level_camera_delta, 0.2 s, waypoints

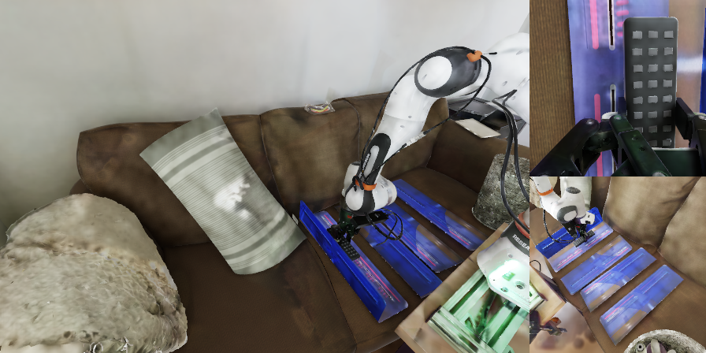R 358 809 675, -1 98 -20, -92 -9 -39, 47. Camera 883, 3 59 81, 100 -5 0

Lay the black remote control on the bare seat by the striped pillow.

R503440502499500500460
